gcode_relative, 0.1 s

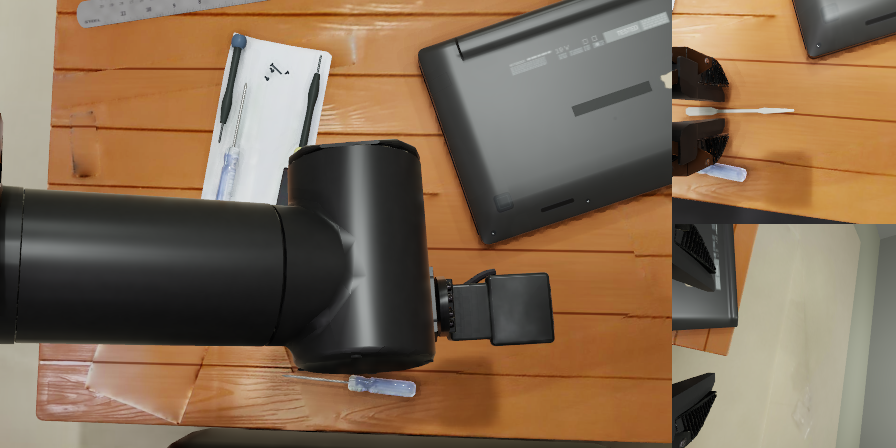R 493 -345 183, 81 20 -56, 25 -97 3, 82. L 285 19 17, 0 0 -100, -100 -7 0, 19. Camera 284 -1 836, 10 7 -99, 2 -100 -7

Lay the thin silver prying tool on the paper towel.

T2 G91 G1 X0.4 Y-0.7 Z0.8 A0.0 B0.0 C0.0 S19.1
